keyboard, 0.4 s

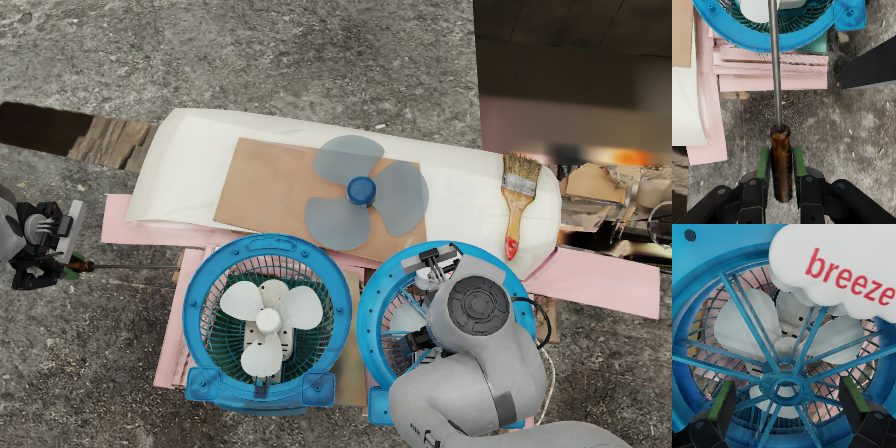R 173 1075 279, 4 99 17, 93 -10 35, 86. L -397 977 356, 30 95 -3, -12 0 -99, 19. Camera 1261, 0 92 40, 100 0 0

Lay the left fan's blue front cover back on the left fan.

R> d1 f4 w1 L> x19
